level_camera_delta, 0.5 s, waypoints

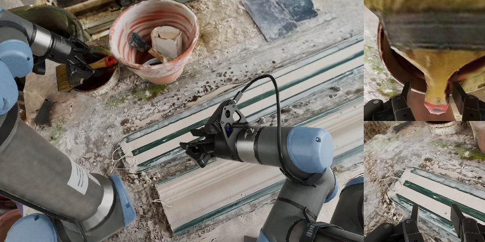R -16 623 200, -70 66 29, 54 22 81, 42. L -317 691 478, 51 85 13, -25 1 97, 55. Camera 767, -5 93 37, 100 6 0

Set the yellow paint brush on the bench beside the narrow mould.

R500500500500500500501 L564501386485483520459
